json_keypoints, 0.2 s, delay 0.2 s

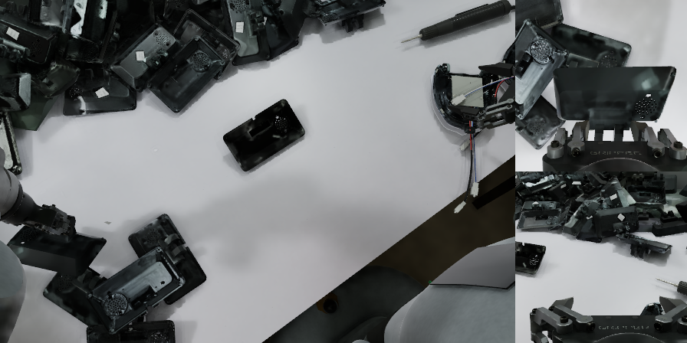R 306 -331 153, 79 24 -56, 27 -96 -2, 102. L 503 404 124, -5 -3 -100, 74 67 -6, 50. Camera 162 222 947, 27 -18 -95, -57 -82 0
{"right": {"points": [211.1, -359.6, 220.2, 289.8, -272.8, 154.0, 323.1, -389.9, 152.0]}, "left": {"points": [509.5, 407.4, 243.4, 529.0, 427.3, 121.5, 476.9, 380.3, 125.8]}}

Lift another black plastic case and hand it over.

{"right": {"points": [212.0, -352.5, 219.2, 288.4, -261.1, 156.6, 326.2, -376.8, 152.3]}, "left": {"points": [504.3, 401.2, 247.6, 511.8, 404.1, 126.4, 484.8, 377.8, 130.0]}}
